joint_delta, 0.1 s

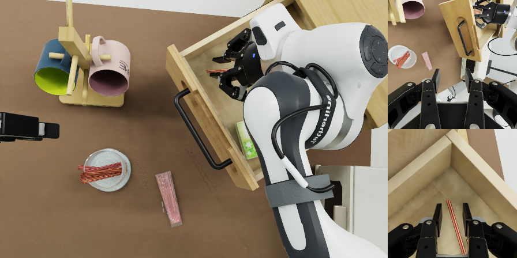R joints -12 36 20 -67 17 111 -82, 758 -246 241, 11 49 -87, 99 -15 4, 29. L joints -7 10 -15 -83 -42 106 -13, 595 32 423, 4 -72 -69, 4 -69 72, 45. Camera 553 -140 1010, 10 -8 -99, 5 -99 9

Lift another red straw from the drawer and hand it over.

R500502500502501499500501 L500499500499500500500501
